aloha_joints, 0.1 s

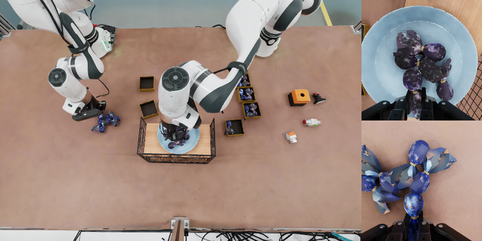R joints 21 14 -8 -147 9 160 -12, 434 -435 23, -1 1 -100, 29 -96 -1, 16. L joints -41 53 -4 -53 4 115 -150, 607 -33 197, 12 -11 -99, 96 28 9, 18. Camera 825 29 934, -35 -2 -94, 0 100 -2
[-0.724, 0.919, -0.066, -0.922, 0.061, 1.999, -2.624, 0.20, 0.369, 0.243, -0.145, -2.562, 0.155, 2.797, -0.208, 0.18]

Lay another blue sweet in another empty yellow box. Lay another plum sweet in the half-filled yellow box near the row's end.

[-0.726, 0.867, -0.065, -0.906, 0.062, 1.924, -2.626, 0.00, 0.396, 0.085, -0.192, -2.589, 0.059, 2.670, -0.134, 0.00]
